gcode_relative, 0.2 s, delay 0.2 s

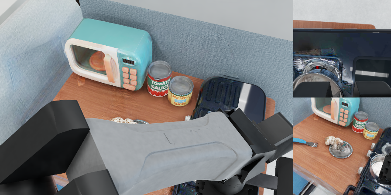R 235 -180 83, 11 -13 -99, -99 -7 -10, 7. Camera 16 -144 649, 55 21 -81, 35 -94 0

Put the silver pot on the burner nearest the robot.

G91 G1 X0.4 Y-0.4 Z-4.6 A0.1 B0.1 C0.0 S0.0
